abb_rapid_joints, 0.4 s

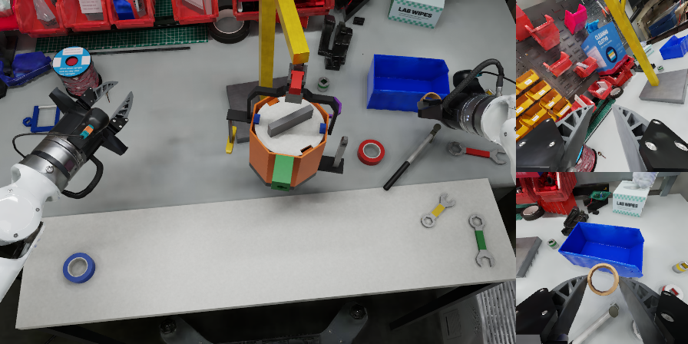R joints -26 -24 39 -84 94 59 -15, 616 -362 103, 66 13 -74, 8 -99 -11, 40. L joints -52 -11 59 -104 -57 -5 -8, 605 259 231, 88 -45 -17, -45 -64 -62, 27. Camera 94 51 899, 44 -4 -90, -8 -100 0
T_ROB_R: MoveAbsJ [-26.2,-24.3,38.9,-83.9,94.3,59.1,-15.3], vmax, fine, tool0;
T_ROB_R: g_MoveTo 39.7;
T_ROB_L: MoveAbsJ [-52.5,-10.7,58.9,-103.5,-57.0,-4.7,-7.7], vmax, fine, tool0;
T_ROB_L: g_MoveTo 26.6;

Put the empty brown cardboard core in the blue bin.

T_ROB_R: MoveAbsJ [-7.7,-37.7,23.1,-68.5,111.2,59.4,-38.6], vmax, fine, tool0;
T_ROB_R: g_MoveTo 0.0;
T_ROB_L: MoveAbsJ [-47.7,-15.4,58.9,-96.7,-68.1,-2.8,-7.5], vmax, fine, tool0;
T_ROB_L: g_MoveTo 26.3;
